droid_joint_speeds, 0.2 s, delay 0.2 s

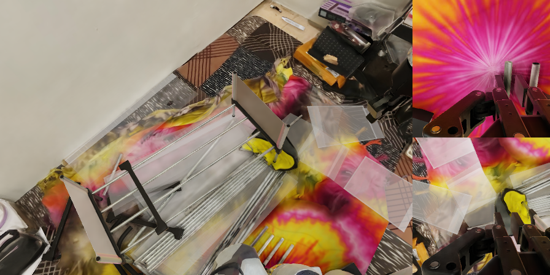R joints 14 -38 -30 -134 -18 100 -8, 346 -467 381, -1 -1 -100, 2 100 -1, 16. L joints -49 18 -21 -144 21 161 -22, 130 -136 17, 0 -1 -100, 93 37 0, 20. Camera 242 11 890, 40 -20 -90, -44 -90 0

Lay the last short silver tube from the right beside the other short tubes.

[0.00, 0.00, 0.00, 0.00, 0.00, 0.00, 0.00, 0.82, 0.11, -0.53, 0.01, -0.28, -0.63, -0.25, 0.42, 0.78]
